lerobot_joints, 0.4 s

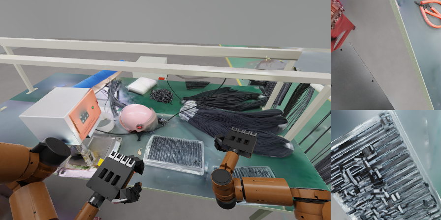R joints 122 -96 27 55 -51 -114 -81, 585 -373 110, 8 -6 -100, -28 96 -8, 41, tips -95 -76 146, -98 -118 150, -75 -136 148, -38 -90 42, -19 -109 35. L joints -123 -91 20 99 73 -111 85, 397 115 159, 17 -37 -92, 98 17 11, 41, tips -94 77 146, -98 118 149, -73 135 148, -37 90 43, -18 109 35. Torso joints 583. Base. Head 0 39. Camera 95 -1 787, 78 0 -63, 0 -100 0
{"right_j1.pos": 121.9, "right_j2.pos": -96.4, "right_j3.pos": 26.6, "right_j4.pos": 55.0, "right_j5.pos": -50.7, "right_j6.pos": -113.8, "right_j7.pos": -81.3, "right_grip.pos": 28, "right_thumb_x.pos": -95.1, "right_thumb_y.pos": -76.4, "right_thumb_z.pos": 146.5, "right_index_x.pos": -98.4, "right_index_y.pos": -117.9, "right_index_z.pos": 149.9, "right_middle_x.pos": -74.8, "right_middle_y.pos": -135.9, "right_middle_z.pos": 147.8, "right_ring_x.pos": -37.5, "right_ring_y.pos": -90.5, "right_ring_z.pos": 41.7, "right_little_x.pos": -18.6, "right_little_y.pos": -109.0, "right_little_z.pos": 35.2, "left_j1.pos": -123.1, "left_j2.pos": -90.9, "left_j3.pos": 19.7, "left_j4.pos": 98.6, "left_j5.pos": 72.6, "left_j6.pos": -111.0, "left_j7.pos": 85.0, "left_grip.pos": 27, "left_thumb_x.pos": -94.4, "left_thumb_y.pos": 76.5, "left_thumb_z.pos": 146.4, "left_index_x.pos": -98.3, "left_index_y.pos": 118.0, "left_index_z.pos": 148.8, "left_middle_x.pos": -73.3, "left_middle_y.pos": 134.8, "left_middle_z.pos": 148.0, "left_ring_x.pos": -36.6, "left_ring_y.pos": 90.3, "left_ring_z.pos": 43.0, "left_little_x.pos": -18.5, "left_little_y.pos": 109.2, "left_little_z.pos": 34.5, "t1.pos": 583.1, "forward.pos": 0.0, "left.pos": 0.0, "turn_left.pos": 0.0, "pan.pos": 0.0, "tilt.pos": 39.2}

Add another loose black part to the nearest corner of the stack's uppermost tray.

{"right_j1.pos": 117.7, "right_j2.pos": -100.6, "right_j3.pos": 40.6, "right_j4.pos": 44.8, "right_j5.pos": -51.9, "right_j6.pos": -124.4, "right_j7.pos": -76.7, "right_grip.pos": 27, "right_thumb_x.pos": -94.9, "right_thumb_y.pos": -76.3, "right_thumb_z.pos": 146.5, "right_index_x.pos": -98.3, "right_index_y.pos": -117.6, "right_index_z.pos": 149.7, "right_middle_x.pos": -74.7, "right_middle_y.pos": -135.7, "right_middle_z.pos": 147.7, "right_ring_x.pos": -37.6, "right_ring_y.pos": -90.6, "right_ring_z.pos": 41.8, "right_little_x.pos": -18.7, "right_little_y.pos": -109.0, "right_little_z.pos": 35.0, "left_j1.pos": -123.1, "left_j2.pos": -90.9, "left_j3.pos": 19.7, "left_j4.pos": 98.6, "left_j5.pos": 72.6, "left_j6.pos": -111.0, "left_j7.pos": 85.0, "left_grip.pos": 26, "left_thumb_x.pos": -94.6, "left_thumb_y.pos": 76.5, "left_thumb_z.pos": 146.4, "left_index_x.pos": -98.5, "left_index_y.pos": 118.2, "left_index_z.pos": 148.7, "left_middle_x.pos": -73.3, "left_middle_y.pos": 134.7, "left_middle_z.pos": 148.0, "left_ring_x.pos": -36.7, "left_ring_y.pos": 90.5, "left_ring_z.pos": 43.3, "left_little_x.pos": -18.4, "left_little_y.pos": 109.2, "left_little_z.pos": 34.9, "t1.pos": 583.0, "forward.pos": 0.0, "left.pos": 0.0, "turn_left.pos": -0.1, "pan.pos": 0.0, "tilt.pos": 39.2}
